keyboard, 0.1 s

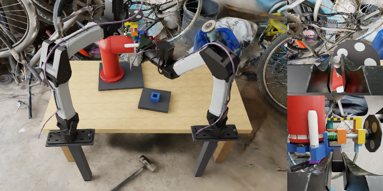R -7 695 964, -68 -4 73, 0 -100 -5, 18. L -90 575 1026, 11 11 99, 99 -1 -11, 15. Camera 1402, 0 75 66, 100 0 0

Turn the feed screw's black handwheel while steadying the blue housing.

R> r1 s1 i1 x18 L> d2 r2 w4 e3 x15
